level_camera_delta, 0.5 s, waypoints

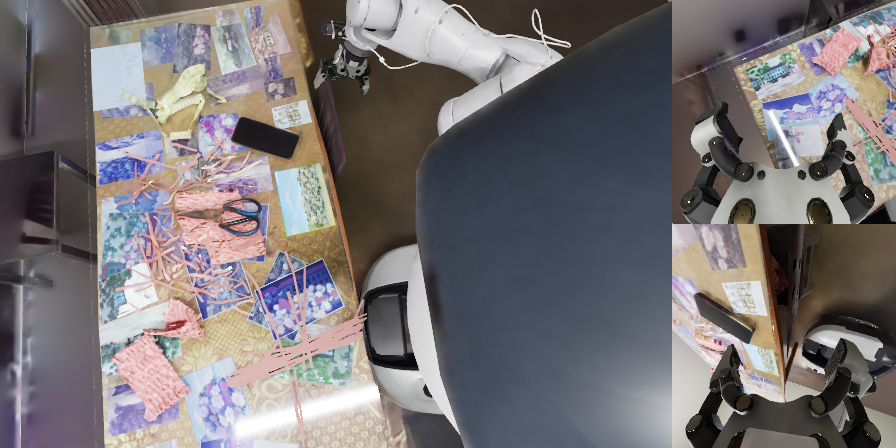R 5 795 593, -31 95 -5, 93 31 18, 120. L -213 694 -355, -79 59 17, 23 2 97, 121. Camera 891, 0 96 28, 100 0 0

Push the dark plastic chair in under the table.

done
